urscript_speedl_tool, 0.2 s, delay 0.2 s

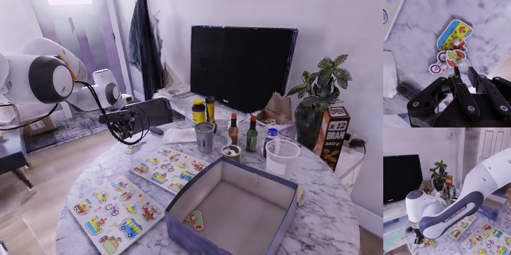R -359 544 946, 11 99 10, -99 11 -4, 23. Camera 599, -3 48 88, 100 6 0

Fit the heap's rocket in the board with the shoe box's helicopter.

speedl(in_tool([0.006, 0.003, 0.020, 0.00, 0.00, -0.02]), a=5)
rq_move(188)
